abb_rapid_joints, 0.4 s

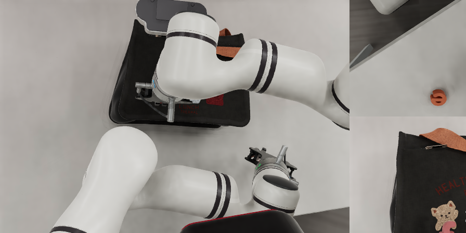R joints 85 109 -116 -67 -121 -94 263, 356 39 202, 14 10 -98, -22 -97 -13, 6. L joints -91 -129 154 72 137 67 -84, 243 -152 80, 34 -24 -91, 57 82 0, 26. Camera 100 59 1038, 26 -4 -97, -17 -99 0
T_ROB_R: MoveAbsJ [84.7,109.1,-115.7,-66.6,-120.5,-94.1,263.4], vmax, fine, tool0;
T_ROB_R: g_MoveTo 6.0;
T_ROB_L: MoveAbsJ [-90.5,-129.0,153.5,72.0,137.5,66.6,-83.6], vmax, fine, tool0;
T_ROB_L: g_MoveTo 26.2;

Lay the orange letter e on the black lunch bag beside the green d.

T_ROB_R: MoveAbsJ [85.9,109.4,-115.6,-56.3,-120.7,-89.3,255.4], vmax, fine, tool0;
T_ROB_R: g_MoveTo 0.0;
T_ROB_L: MoveAbsJ [-101.4,-129.4,168.5,67.4,128.5,52.7,-95.7], vmax, fine, tool0;
T_ROB_L: g_MoveTo 35.3;
